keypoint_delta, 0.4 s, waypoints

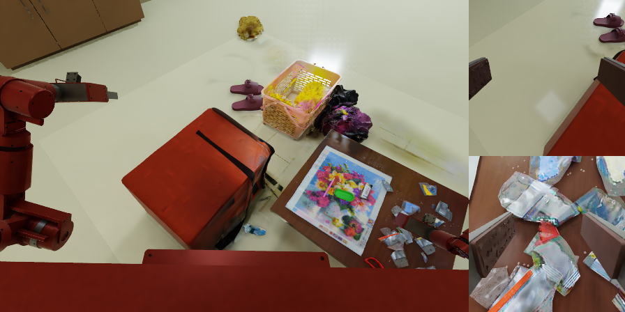R 629 804 272, 31 82 48, 85 0 -53, 58. L -415 434 541, -1 66 75, 100 0 1, 94. Base. Camera 841, -1 81 59, 100 1 0

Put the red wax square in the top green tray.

R502502502512499495489499508 B500500500
